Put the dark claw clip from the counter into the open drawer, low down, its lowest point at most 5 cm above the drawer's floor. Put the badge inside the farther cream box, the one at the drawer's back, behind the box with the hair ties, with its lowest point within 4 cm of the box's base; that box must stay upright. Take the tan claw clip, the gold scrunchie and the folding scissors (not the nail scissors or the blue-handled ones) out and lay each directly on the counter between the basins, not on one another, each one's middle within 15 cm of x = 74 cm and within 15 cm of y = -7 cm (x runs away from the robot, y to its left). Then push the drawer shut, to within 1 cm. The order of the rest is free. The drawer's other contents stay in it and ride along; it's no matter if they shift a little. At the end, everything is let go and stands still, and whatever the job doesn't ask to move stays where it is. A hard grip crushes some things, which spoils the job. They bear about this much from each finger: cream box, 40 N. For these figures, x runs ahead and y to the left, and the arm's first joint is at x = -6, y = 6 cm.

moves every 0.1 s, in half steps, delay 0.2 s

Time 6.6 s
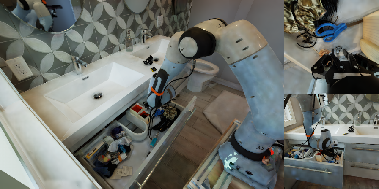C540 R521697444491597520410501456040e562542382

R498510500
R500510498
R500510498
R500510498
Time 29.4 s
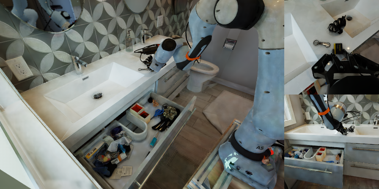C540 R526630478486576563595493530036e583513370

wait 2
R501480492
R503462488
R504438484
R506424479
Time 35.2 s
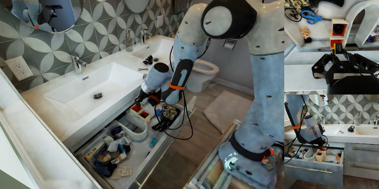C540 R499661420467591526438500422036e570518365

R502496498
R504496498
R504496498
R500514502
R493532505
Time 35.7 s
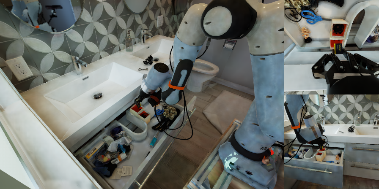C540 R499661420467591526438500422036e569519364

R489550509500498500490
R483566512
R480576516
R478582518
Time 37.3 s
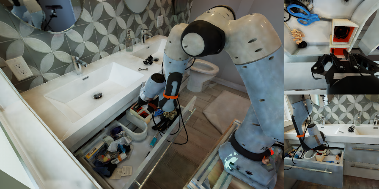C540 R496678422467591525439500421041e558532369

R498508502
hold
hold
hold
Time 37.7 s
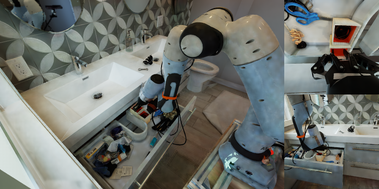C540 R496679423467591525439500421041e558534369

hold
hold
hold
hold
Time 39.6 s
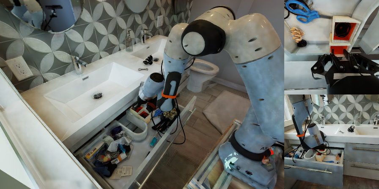C540 R495675424467591526439500421041e560530369

R580462523494546501506
R601486537490566503506
R613508551491578507517
R616518557491584509512
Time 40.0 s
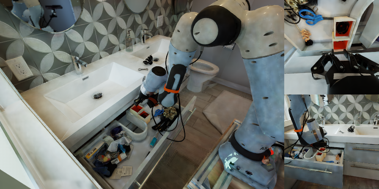C540 R503667428471591529426498432047e565524367

R612524563495586511522
R605530568498588514513
R597540571502588516511
R587548572506588517505
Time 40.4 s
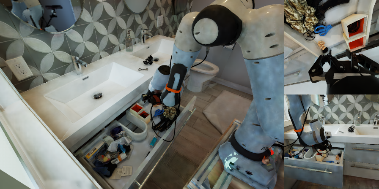C540 R520670437482592535405494469066e564524365

R565556568508574515500
R545562563511560513500
R520548553511538511500
R506532541511520509500
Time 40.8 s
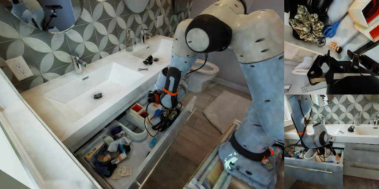C540 R533676444493592540401489508070e560528366

R496516532509510505500
R495506526508506505500
R495500524508504505500
R496500522508504505500
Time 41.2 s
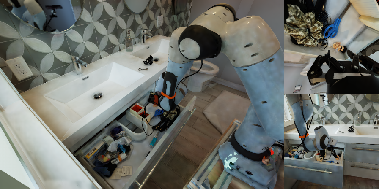C540 R534680447494591541402487515070e557533367

R498504518506502503500
R499506512
R499506506
hold
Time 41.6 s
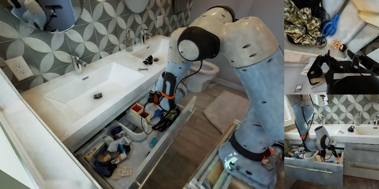C540 R534680449493590544403485516070e556534367

hold
hold
R500496498
R500496498
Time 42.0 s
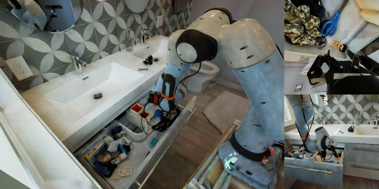C540 R534680450493589544403485516070e555535367

R500496498
R500496498
R500496498
R500496498
R500496498
R500520504500510500500
R497544512500518500500
R494564517500518500500
R493580523500514498500
R493578525498508498500
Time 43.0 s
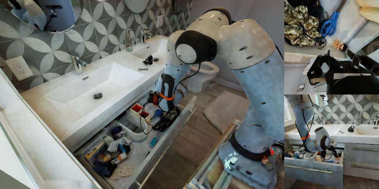C540 R534682450495589545404483522070e554538367

R495570524
R496558520
R496546518
R497534512
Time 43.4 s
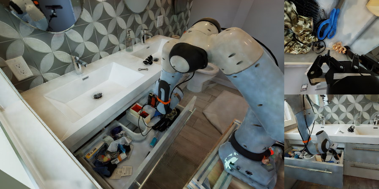C540 R533690453497589546404484524070e550545369

R497526508
R498520504498502500460
R500518502496502500460
R500518500496502500460
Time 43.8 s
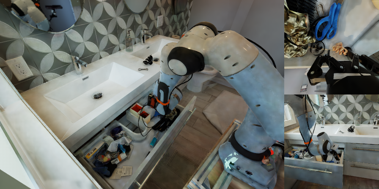C540 R533692455497589546404484524068e550547370

R500518498496502500460
R500520496496500500460
R503530488494500497460
R508532487494500497460
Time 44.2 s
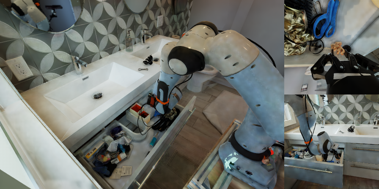C540 R532690456496588547405483525042e550547370

R508532487494500497460
R508532487494500497460
R508532487494500497490
R508532487494500497490
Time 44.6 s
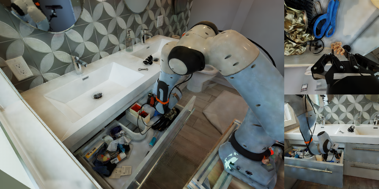C540 R532690456496588547405483525042e550546370

R508532487494500497490
R508532487494500497490
R511510475494500497490
R514486465494500497490
R520456450494500497490
R523428436
R520434444494498497463
R519448456496498498469
R517468470496498496475
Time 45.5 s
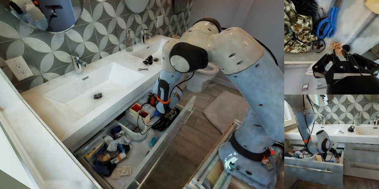C540 R533685452496588547405483526025e551542367

R500500500500500500481
R500500500500500500485
R498502502500500500494
hold
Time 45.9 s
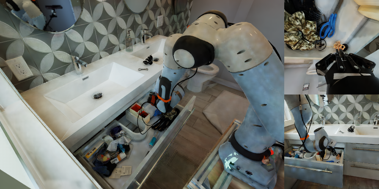C540 R533682450496588546405482526000e552538365

R500504498
R498504498
R498504498
R498504498
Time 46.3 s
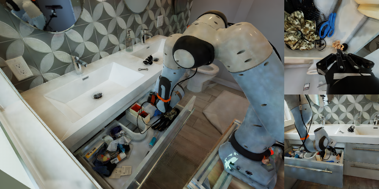C540 R533682450496588546405481527000e552538365

hold
hold
hold
hold
hold
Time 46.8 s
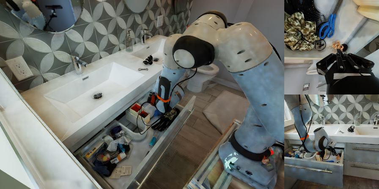C540 R533682450496589546405482526000e552538365

R500502498496494502540
R499502494494488503540
R497500490491482505540
R497494488489480507540
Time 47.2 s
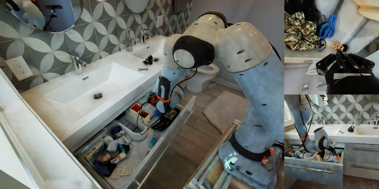C540 R533683450495589545405483525011e553538367

R495486489493484507540
R495482493495488508540
R493480491497492506540
R493482487500494504533
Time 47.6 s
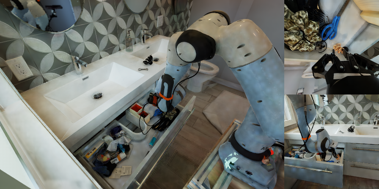C540 R533684450491591541404482519043e557537372

R493484487500496504525
R495486487500496502517
R499488488500498502509
R503490490
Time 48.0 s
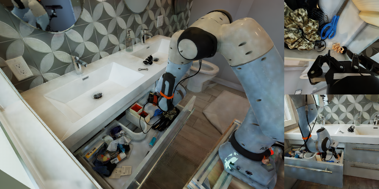C540 R532684449489591541403481517076e558536373

R505492492
R504496496
hold
hold
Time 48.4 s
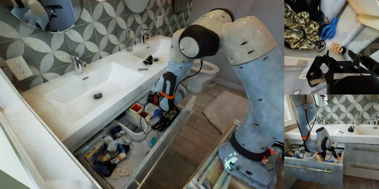C540 R532682448488591540403480516077e559535373

R502502504
R502502504
R499514510
R496526514
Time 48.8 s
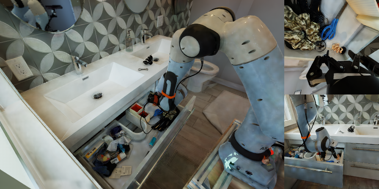C540 R532682448488591540404480517077e559535373

R494546521
R491566531
R486572535
R482574534
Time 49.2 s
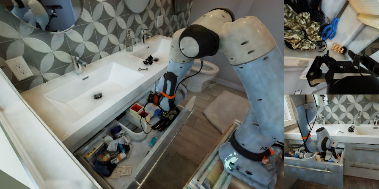C540 R533684449489591540403481518077e559537374

R481562528
R481552524
R482538518
R482528514
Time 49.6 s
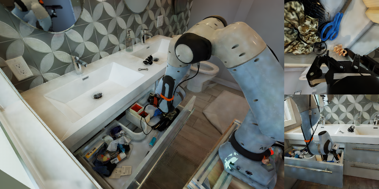C540 R533691452490591540403481518077e557542377

R485522510
R485518506
R487518507
R487518505
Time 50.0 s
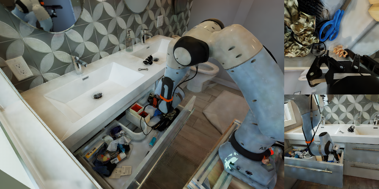C540 R532692453490591541403481517077e557545378

R491518505
R493514505
R498508504
hold
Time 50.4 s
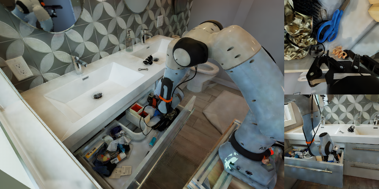C540 R531694453489591541403480517077e557546379

hold
R500496500
R500496498
R502496498
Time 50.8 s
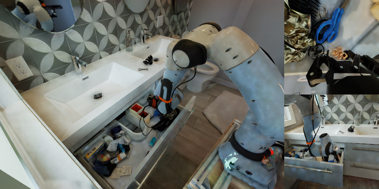C540 R530695454488591541403480517077e556547379

R502496498
R502496498
R502496498
R502496498
R502496498
R502496498500500500460
R502496498500500500460
R502496498500500500460
R502496498498500500460
R500496496498500500460
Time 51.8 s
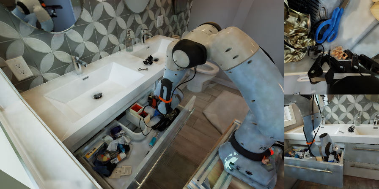C540 R530695454488591541404480517057e556547379

R502498496498500500460
R502498496498498498460
R502500496498498498460
hold
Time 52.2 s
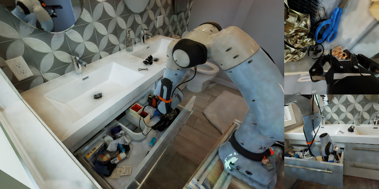C540 R530695454488591541404480518056e557547379

hold
hold
hold
hold
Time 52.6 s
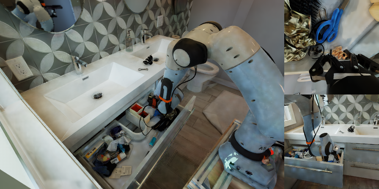C540 R531694453488591541404480517056e557547379

hold
hold
hold
R505478491
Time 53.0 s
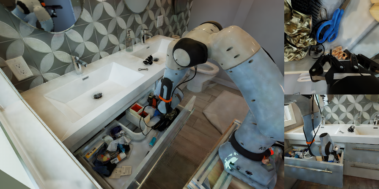C540 R531694453489591540403481517056e557545379

R510454481
R516424468
R521402456
R518420462
R517444470
R514472481
